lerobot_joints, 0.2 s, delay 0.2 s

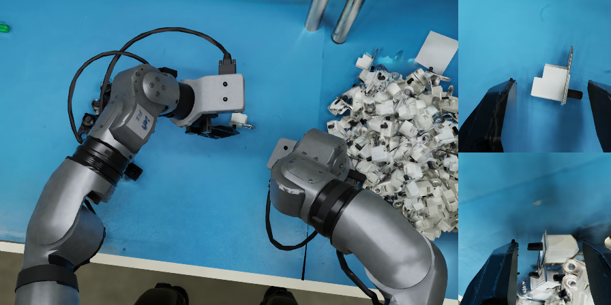R joints -94 -32 96 15 32 79 55, 295 -154 18, -5 -35 -94, 95 -30 5, 41. L joints -75 27 -54 52 -20 17 -61, 380 16 22, 10 -66 -74, -99 -16 0, 43. Camera 173 -9 837, 18 3 -98, 15 -99 0
{"right_j1.pos": -93.9, "right_j2.pos": -31.6, "right_j3.pos": 96.0, "right_j4.pos": 14.6, "right_j5.pos": 31.8, "right_j6.pos": 79.4, "right_j7.pos": 54.8, "right_grip.pos": 51, "left_j1.pos": -75.1, "left_j2.pos": 27.5, "left_j3.pos": -53.6, "left_j4.pos": 51.8, "left_j5.pos": -19.7, "left_j6.pos": 17.0, "left_j7.pos": -61.3, "left_grip.pos": 54}

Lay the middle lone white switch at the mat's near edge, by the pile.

{"right_j1.pos": -92.8, "right_j2.pos": -32.4, "right_j3.pos": 96.0, "right_j4.pos": 9.5, "right_j5.pos": 30.7, "right_j6.pos": 80.6, "right_j7.pos": 51.0, "right_grip.pos": 51, "left_j1.pos": -74.6, "left_j2.pos": 27.7, "left_j3.pos": -53.7, "left_j4.pos": 52.1, "left_j5.pos": -19.8, "left_j6.pos": 16.4, "left_j7.pos": -61.6, "left_grip.pos": 55}
